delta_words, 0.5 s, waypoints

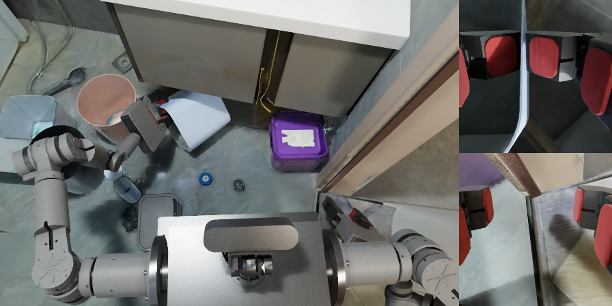R 445 1402 283, -6 78 63, 90 32 -30, 106. L -267 1362 747, 23 51 83, -36 -74 56, 2. Camera 1570, 0 94 34, 100 0 0

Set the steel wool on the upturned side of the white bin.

R left 101 down 68 away 57 tipnear 17 cw 17 tipleft 17 L right 51 down 72 near 21 tipnear 27 ccw 4 tipright 19 close 2
